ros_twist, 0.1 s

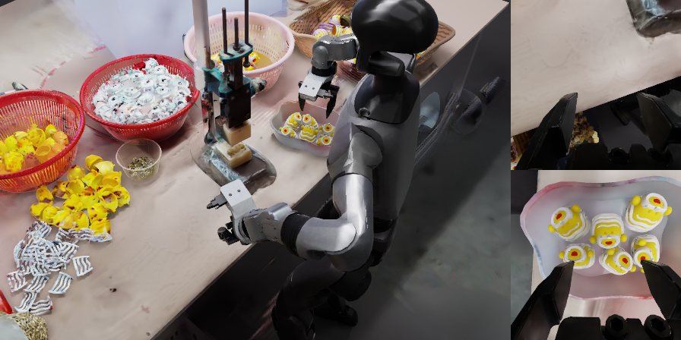R 189 -229 86, -2 18 -98, 100 -2 -2, 66. L 189 222 112, 52 -37 -77, -58 -82 1, 58. Camera -149 805 1004, 31 -61 -73, -90 -44 0

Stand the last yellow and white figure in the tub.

right_twist: {linear: {x: 0.022, y: -0.087, z: 0.053}, angular: {x: 0.35, y: -0.05, z: 0.04}}
right_gripper: {position: 0.081}
left_twist: {linear: {x: 0.000, y: 0.000, z: 0.000}, angular: {x: 0.00, y: 0.00, z: 0.00}}
left_gripper: {position: 0.057}
